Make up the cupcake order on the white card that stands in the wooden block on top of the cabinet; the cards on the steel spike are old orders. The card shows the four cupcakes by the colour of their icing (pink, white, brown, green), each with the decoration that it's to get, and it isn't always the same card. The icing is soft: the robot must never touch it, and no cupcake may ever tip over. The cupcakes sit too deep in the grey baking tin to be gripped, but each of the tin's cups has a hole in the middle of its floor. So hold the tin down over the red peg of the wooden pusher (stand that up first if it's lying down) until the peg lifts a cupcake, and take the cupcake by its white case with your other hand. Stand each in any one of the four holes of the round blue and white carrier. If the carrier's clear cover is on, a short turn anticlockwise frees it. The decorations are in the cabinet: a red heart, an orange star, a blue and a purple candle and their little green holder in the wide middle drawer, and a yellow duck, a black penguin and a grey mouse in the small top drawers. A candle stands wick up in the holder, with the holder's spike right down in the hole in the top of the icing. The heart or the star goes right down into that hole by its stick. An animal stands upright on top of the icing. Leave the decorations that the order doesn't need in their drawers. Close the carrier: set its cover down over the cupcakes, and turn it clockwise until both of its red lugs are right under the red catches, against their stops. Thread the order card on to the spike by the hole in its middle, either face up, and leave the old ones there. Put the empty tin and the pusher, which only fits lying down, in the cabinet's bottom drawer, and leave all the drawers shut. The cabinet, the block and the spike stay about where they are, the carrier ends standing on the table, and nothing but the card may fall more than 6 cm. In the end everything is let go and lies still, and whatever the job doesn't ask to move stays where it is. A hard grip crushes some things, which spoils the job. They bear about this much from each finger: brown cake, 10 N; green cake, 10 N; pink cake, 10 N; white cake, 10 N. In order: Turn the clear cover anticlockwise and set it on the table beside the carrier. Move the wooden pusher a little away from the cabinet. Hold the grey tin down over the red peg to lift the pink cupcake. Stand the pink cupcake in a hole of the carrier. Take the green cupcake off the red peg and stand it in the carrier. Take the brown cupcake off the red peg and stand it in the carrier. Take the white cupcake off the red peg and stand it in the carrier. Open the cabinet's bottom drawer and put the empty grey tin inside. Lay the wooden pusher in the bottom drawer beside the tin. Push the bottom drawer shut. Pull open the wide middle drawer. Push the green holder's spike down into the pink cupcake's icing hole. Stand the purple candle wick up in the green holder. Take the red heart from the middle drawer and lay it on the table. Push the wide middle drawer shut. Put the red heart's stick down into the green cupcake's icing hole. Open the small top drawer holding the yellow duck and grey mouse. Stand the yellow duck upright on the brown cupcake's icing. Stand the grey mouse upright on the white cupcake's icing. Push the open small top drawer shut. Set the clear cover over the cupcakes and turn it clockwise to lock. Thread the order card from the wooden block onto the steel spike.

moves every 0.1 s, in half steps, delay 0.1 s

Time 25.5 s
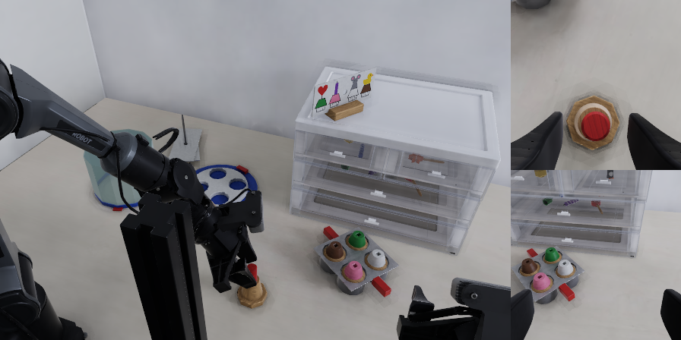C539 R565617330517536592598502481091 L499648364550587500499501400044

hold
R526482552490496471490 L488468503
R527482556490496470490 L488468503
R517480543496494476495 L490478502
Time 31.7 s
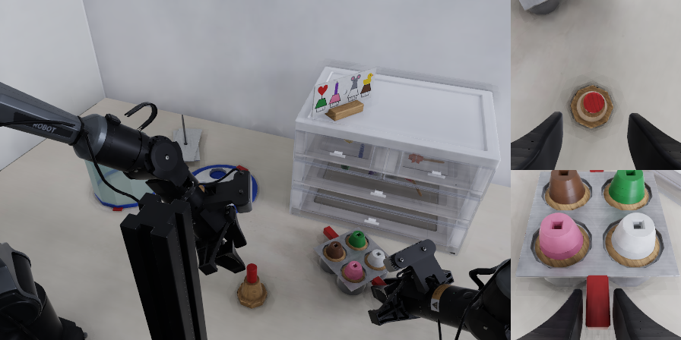C539 R556659365462565566587500549018 L495638364550586499498500400044

R500500500500502500486
R500500500501502502486
R500500500500502500486
hold
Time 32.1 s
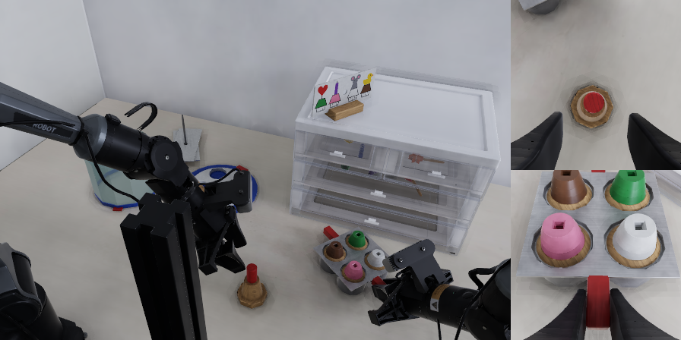C539 R556659365462565566587500549015 L495638364550586499498500400044

hold
hold
hold
L493466503500512500506
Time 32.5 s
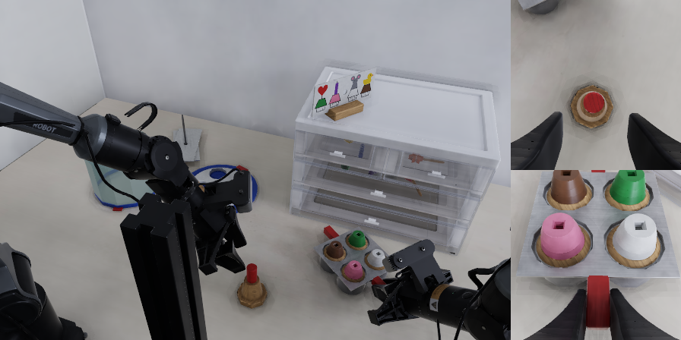C539 R556659365463565567587500549015 L495638364550586499498500400044

L485432506499524498506
L481410506501534497508
L478406505502538499506
L478428500501532502505
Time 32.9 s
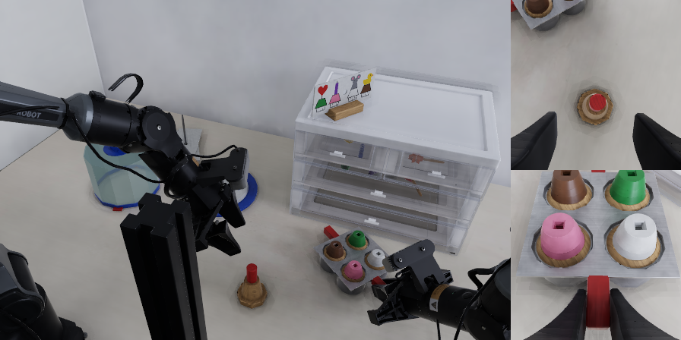C539 R556659365463565567587500549015 L493626366552585494488500401053

L482448499501524502500
L488476496501514502500
L495490498500508500500
hold
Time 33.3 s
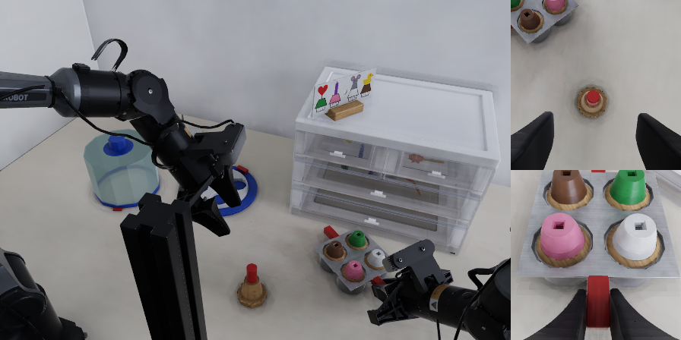C539 R556659365463565567587500549015 L491618366550585488476500403056

hold
hold
hold
R471476497
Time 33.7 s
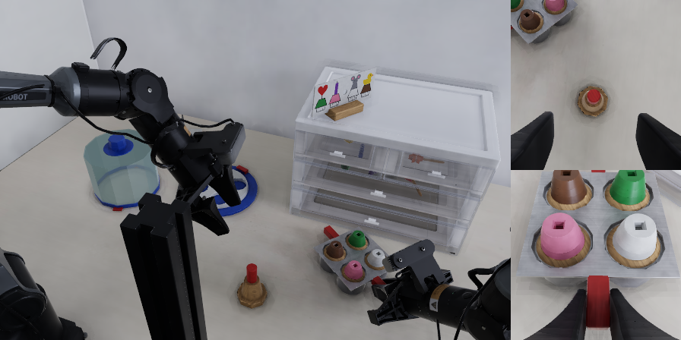C539 R556659365463565567587500549015 L491618366550586488475501403056

R442450496
R422430495501498502490
R415416503504498505490
R414412505506500504490
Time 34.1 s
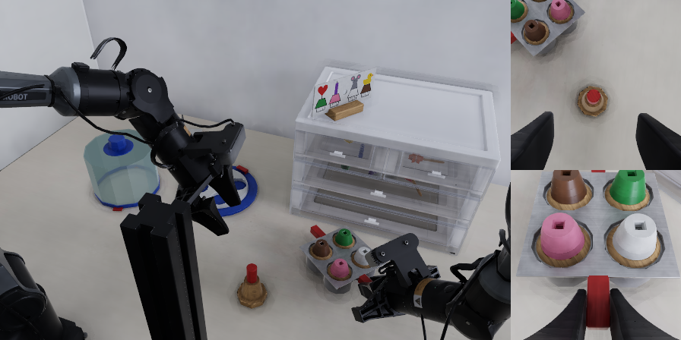C539 R547653363463567564587500550015 L491618366550585488475501403056

R415416503504500505490
R418426501504500505490
R420434500504500505490
R435442505506502504490
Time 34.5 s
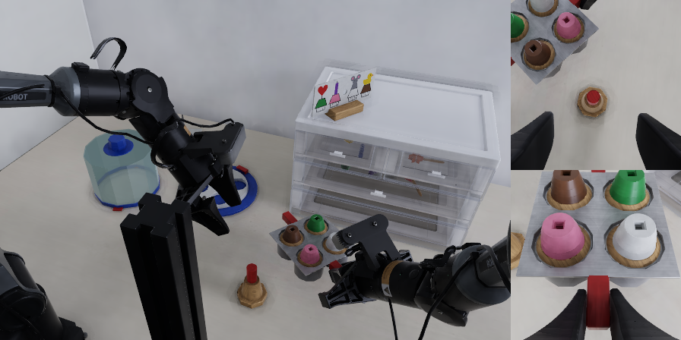C539 R533643361462568563586501550015 L491618366551585487475501403056

R433442510508502503490
R434442512509502505490
R435444511509502505490
R456452514510500504490
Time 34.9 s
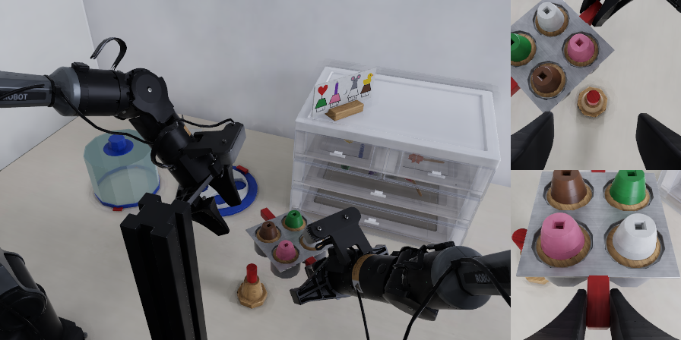C539 R523638359463569563587501550015 L491618366551585487475501403056

R460458514510500504490
R460460514510498504490
R459460515510498504490
R463460515512498504490
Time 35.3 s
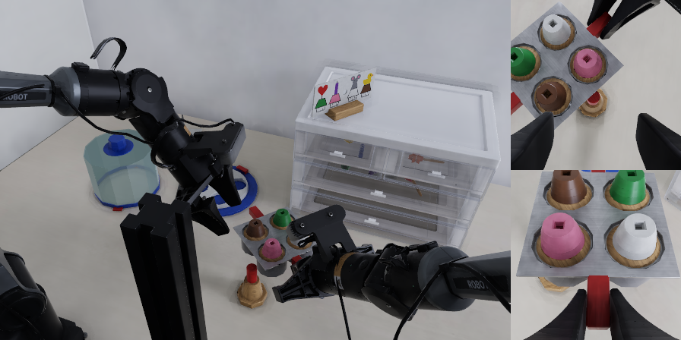C539 R518637358464569563587501549015 L491618366551585487475501403056

R467466516512498504490
R473472518512498504490
R475474519513498505490
R477480518512496504490
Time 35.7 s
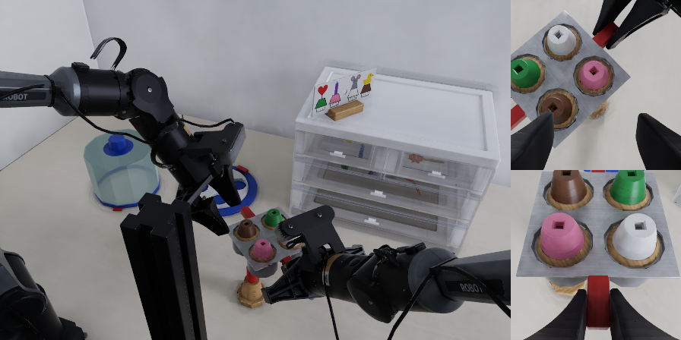C539 R515636357464569563587501549015 L491618366551585487475501403056

R480484519512496504490
R482482518512496504490
R482480518513498505490
R483480518513498505490
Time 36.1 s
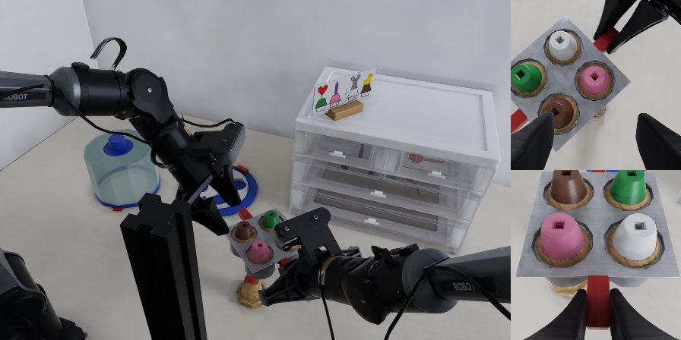C539 R514637357464569563587500549015 L491618366551585487475501403056

R485480517512498504490
R486478519512496504490
R486476519510496504490
R485476517510496504490
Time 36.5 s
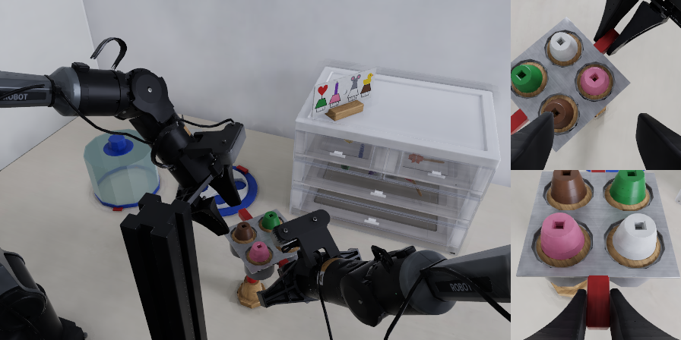C539 R513638357465568564588500548015 L491618366551585487475501403056

R486476519510496504490
R488476518510498504490
R491480515508498503490
R496488510
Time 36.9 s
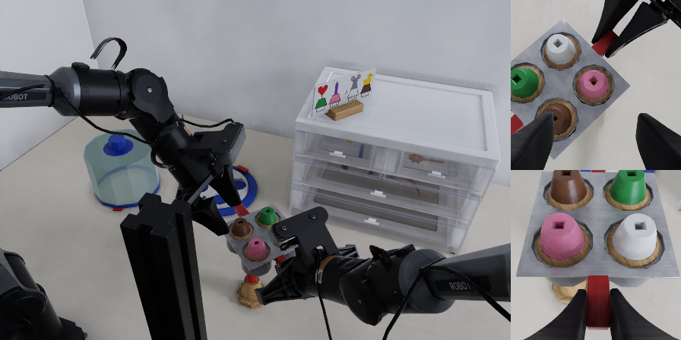C539 R512636359463566565587500549015 L491618366551585487475501403056

R498494505
hold
hold
hold
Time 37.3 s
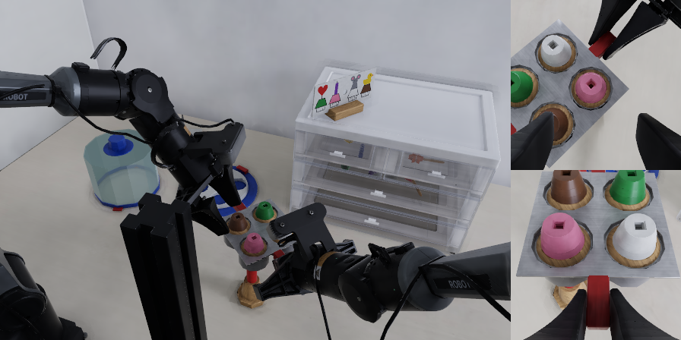C539 R511635359462565566587500550015 L491618366551585487475501403056

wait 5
R498506496
R496512495
R496512495
R495512493
R494516492
R495516489
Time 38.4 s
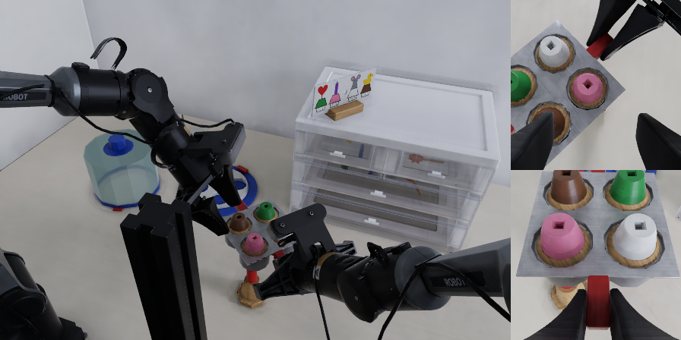C539 R511636360463565566587500549015 L491618366551585487475501403056

R496514491
R499510492
R497508493
R499506492
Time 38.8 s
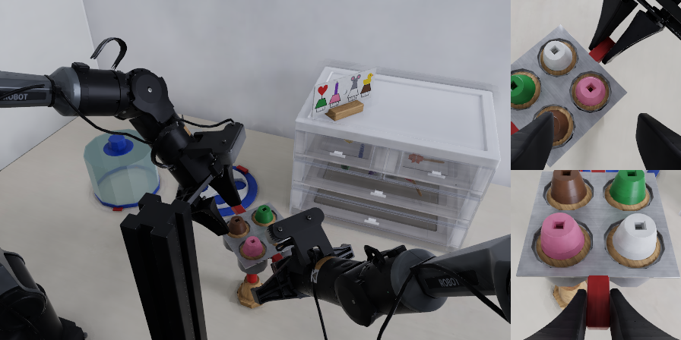C539 R511637359462565566587500549015 L491618366551585487475501403056

R499506492
R500506494
R498502496
hold
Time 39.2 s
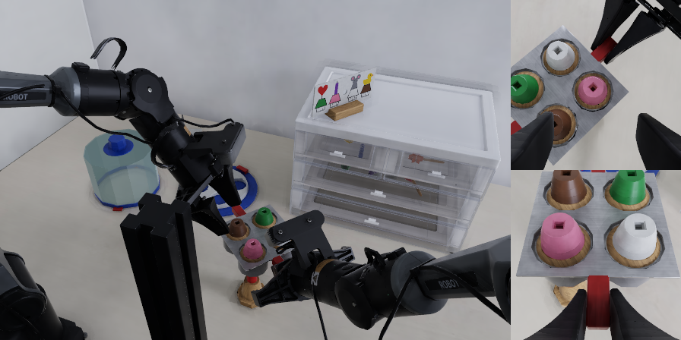C539 R511638359462565566587500550015 L491618366551585487475501403056

hold
hold
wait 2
R500506500
R500512500
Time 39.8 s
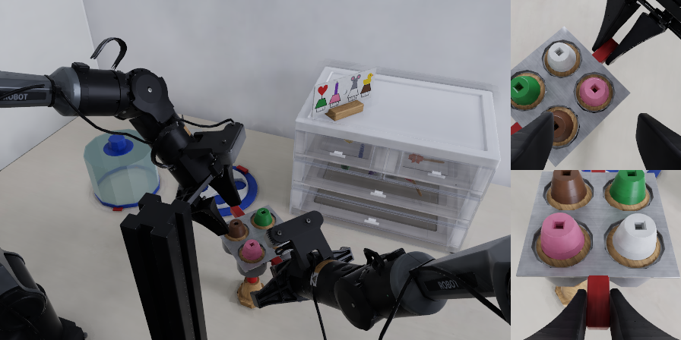C539 R510638358462565566587500550015 L491618366551585487475501403056

R500512500
R500514500
R500514500
R500512500
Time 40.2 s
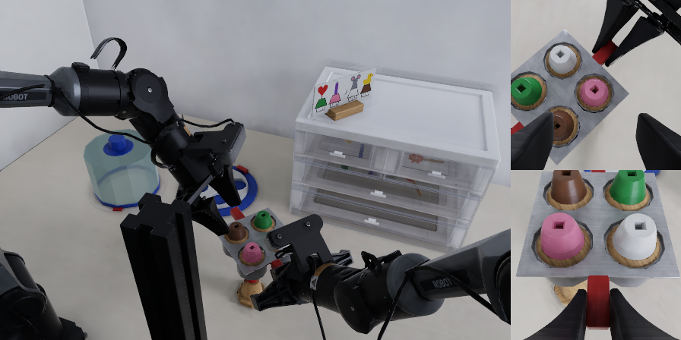C539 R510640359462565566587500550015 L491618366551585487475501403056

R500516500
R501520497
R501518497
R501520497
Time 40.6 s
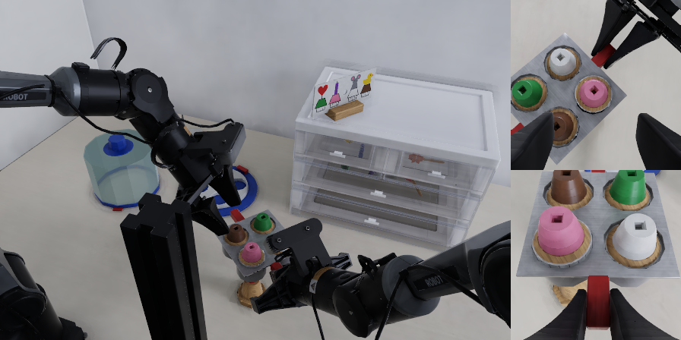C539 R510642359462564567587500550015 L491618366551585487475501403056

R502520499
R501520497
R501518497
R501518497
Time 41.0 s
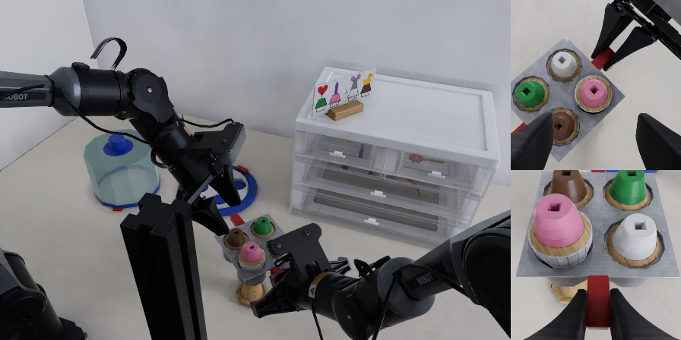C539 R510644359462564566587500550015 L491618366551585487475501403056

R501518497
R501516497
R501510497
R501506497
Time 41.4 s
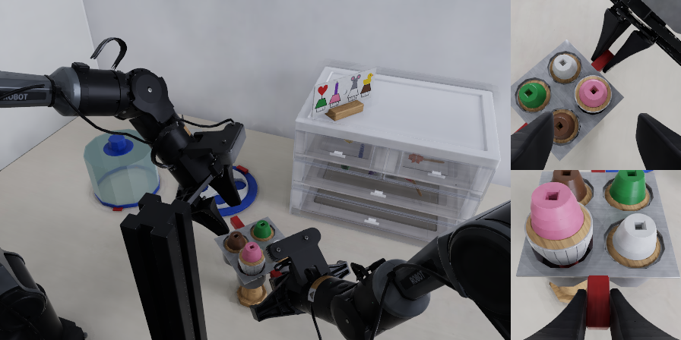C539 R510646359462564567587500550015 L491618366551585487475501403056

R501506497
R503506497
R503506497
R501504497
R502504499
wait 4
L510528498
L520554496
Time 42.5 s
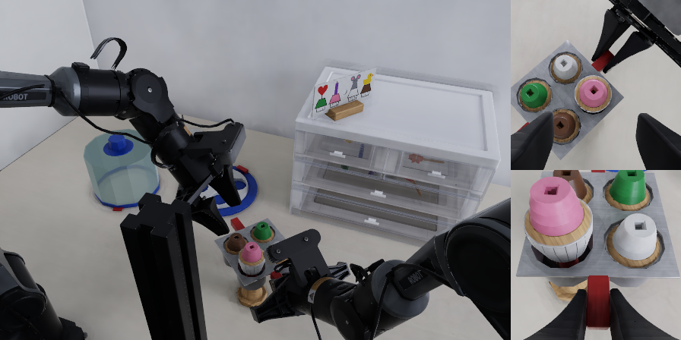C539 R510647359462564566587500550015 L491618366551585487475500403056

L526572494
L527574493
L520552496
L518542497
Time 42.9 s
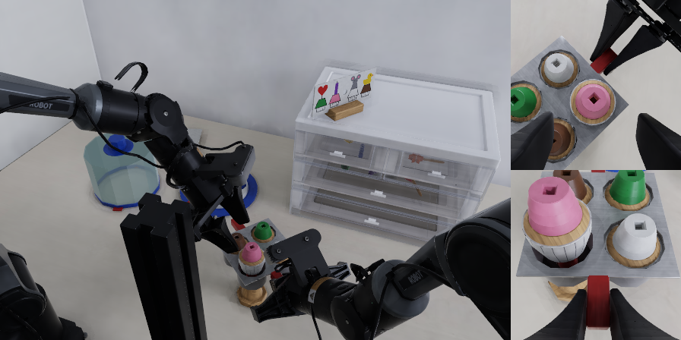C539 R510647359462564566587500550015 L495628365550585486475499403056

L516538496
L515538494
L511532495
L509526496
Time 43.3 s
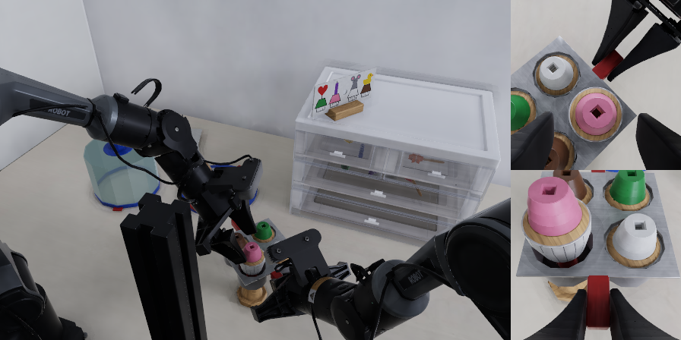C539 R510647359462564566587500550015 L497633365551585486475499403056

L507524497
L507524495
L507524495
L502518495
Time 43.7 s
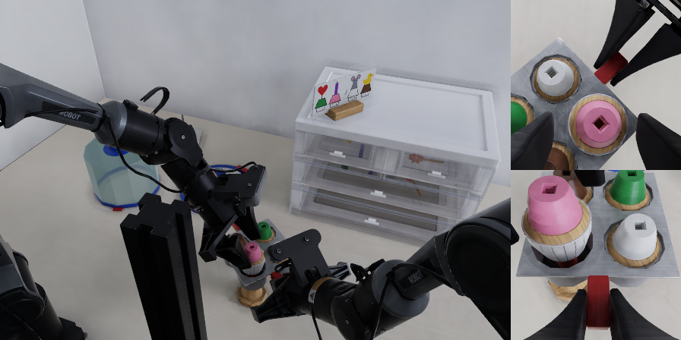C539 R511647359462565566587500550015 L499636365551585487475500403056

L502516495
L502516495
L500514496
L498512496
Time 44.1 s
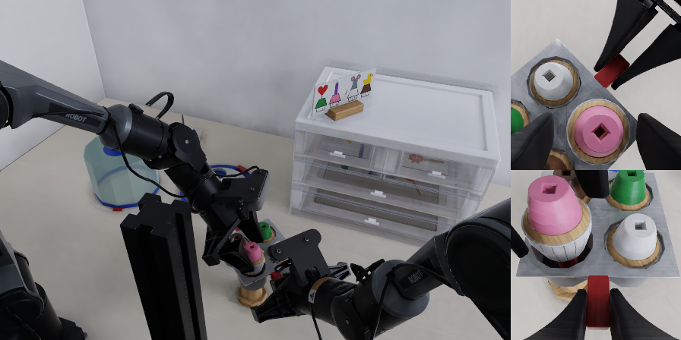C539 R511647359462565566587500550015 L500638364551585487475500403056

L497510497
L497508497
L497508497
L497508497
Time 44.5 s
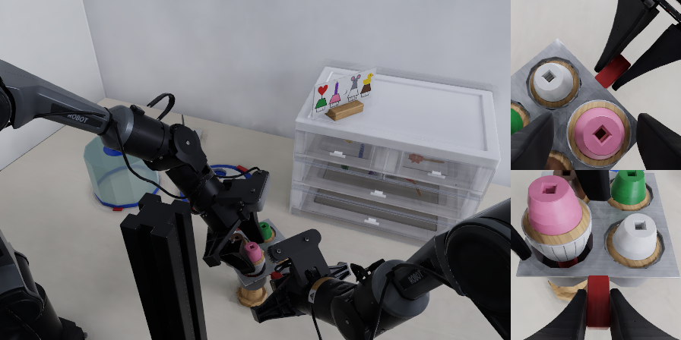C539 R511647359462565566587500550015 L500638364551585487475500403056

L497506497
L499504498
hold
hold
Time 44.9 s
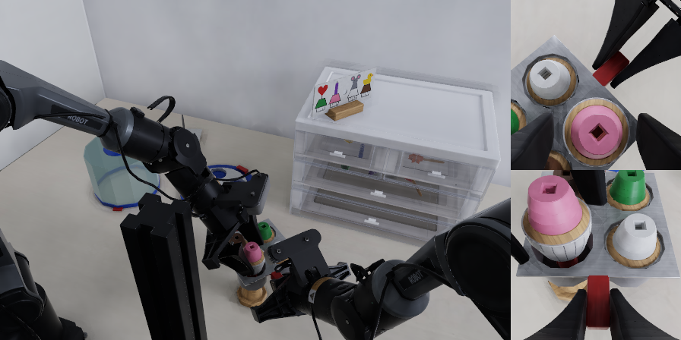C539 R511647359462565566587500550015 L500639364550585487475500403056

hold
L499500498500500500495
L500500500500500500495
L500500500500500500495
L500500500500500500495
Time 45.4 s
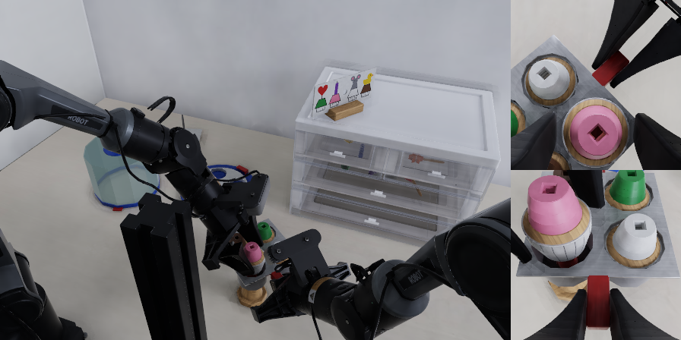C539 R511647359462565566587500550015 L500639364550585487475500403052

L500498500500500500495
hold
hold
hold
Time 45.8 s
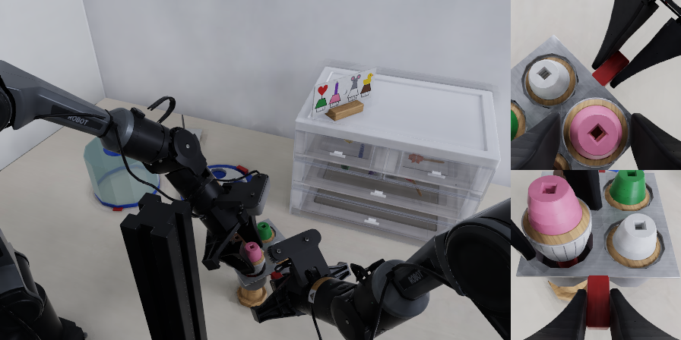C539 R511647359462565566587500550015 L500639364550585487475500403047

hold
L500500500500500500495
L500500500500500500495
L500500500500500500495
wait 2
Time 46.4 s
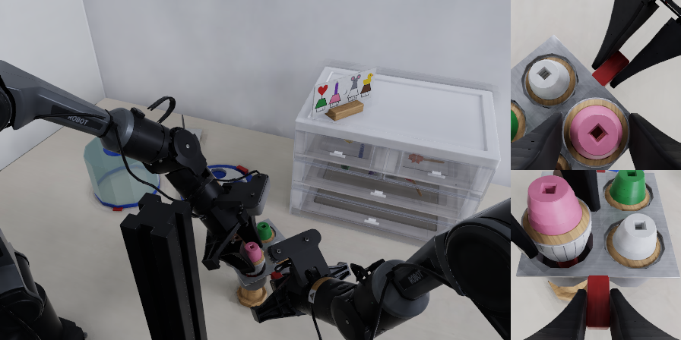C539 R511647359462565566587500550015 L500639364550585487475500403044

hold
L500500500500500500509
hold
hold
hold
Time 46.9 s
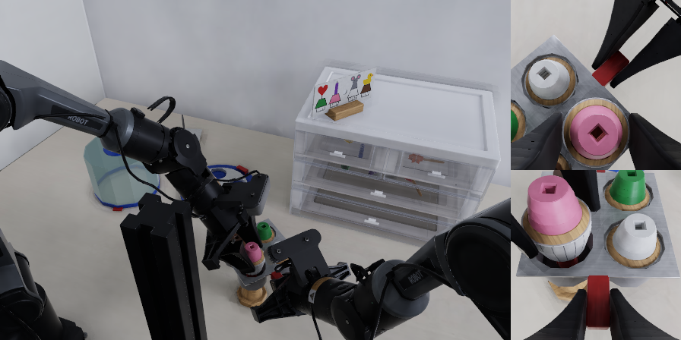C539 R511647359462565566587500550015 L500639364550585487475500403044

L499474507
L497450514500498500500
L495432535500494500500
L493424552501492497500
L492440549499492498500
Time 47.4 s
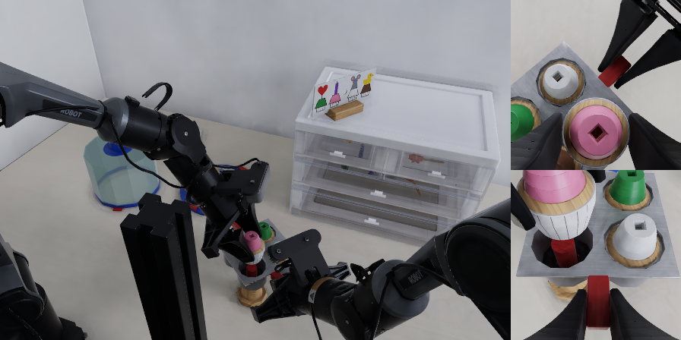C539 R511647359462565566587500550015 L500633367550586488476501403044

L490446554500492500500
L488446561500492500500
L487444568500490500500
R498490501 L485450575500490500500
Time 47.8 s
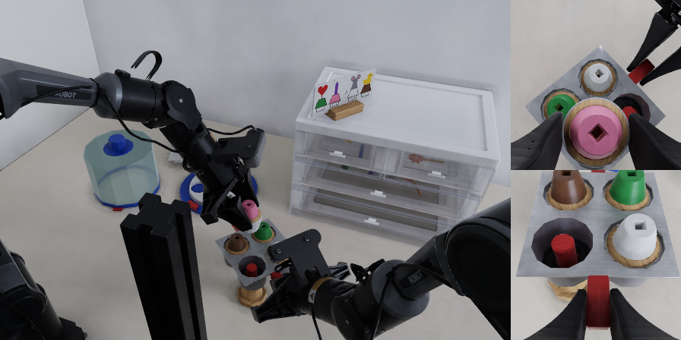C539 R511647359462565566587500550015 L499624376551585491480501402044

R497482503 L483460579498490501500
R497476503 L483468570498490501500
R496464506 L480484571498490501500
R496456506505502502490 L477498576500490500500
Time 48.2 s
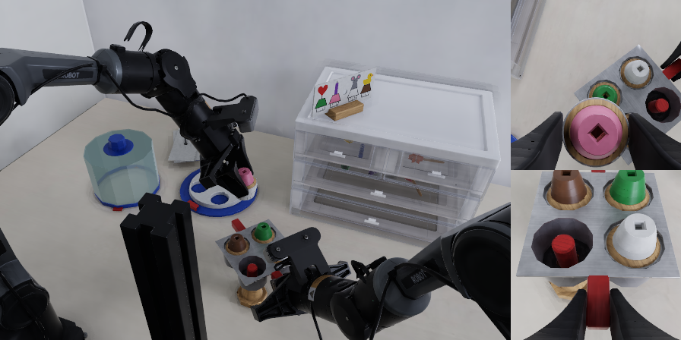C539 R511646358463566565587500550015 L496618388552585494486501401044

R496456506 L479506569500492500500
R495454504 L479516569500494500500
R495452504 L479524569500494500500
R494450502 L481530570499494498500
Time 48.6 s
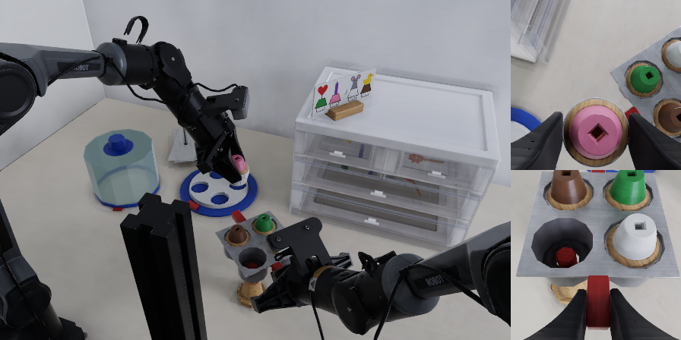C539 R511641359463566566587499549015 L493621400551586496491501400044

R493450499 L483532574501492497500
R491452495503498503490 L484532578503490497500
R492456492 L487530579503490497500
R490462480502494504490 L487530583503490497500
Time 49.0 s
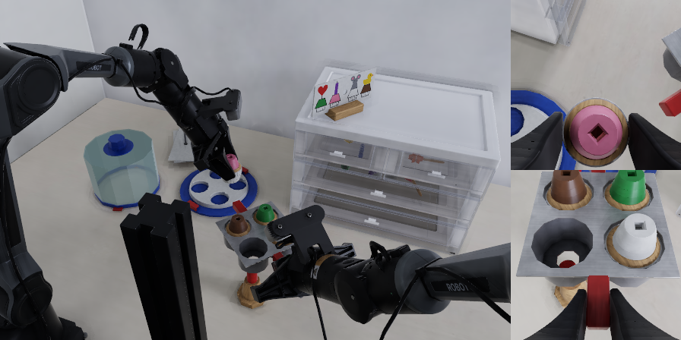C539 R511635358464566566587500548015 L489628410550586496495499400044

R490466470499492503490 L487530585505490496500
R489470463500490504490 L487528583505488496500
R493480451499490503490 L487528585505488496500
R497490441499490503490 L487530585503488497500
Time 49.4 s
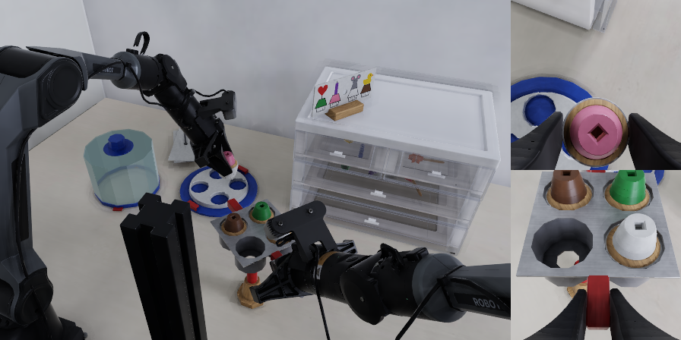C539 R510630354460565565586501552015 L487635422551586499500499400044

R502494436498488501490 L487528583503490497500
R508498434498490501490 L484530582505490496500
R511498437500490500490 L486528577505490496500
R511500443500492500490 L487524568503490497500
